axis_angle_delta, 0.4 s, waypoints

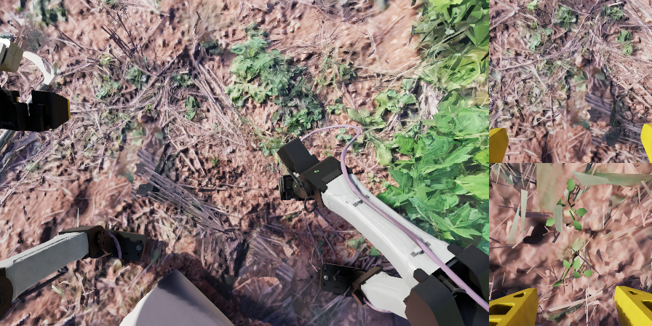R 222 -154 65, 0 -1 -100, 21 -98 1, 54. L 277 391 341, 45 -1 -89, 0 -100 2, 94. Camera 142 -15 762, 19 3 -98, 15 -99 0

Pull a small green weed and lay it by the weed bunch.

right position: -0.6 0.0 -4.5; rotation: -0.35 0.91 0.21 0.6; gripper: 5.3
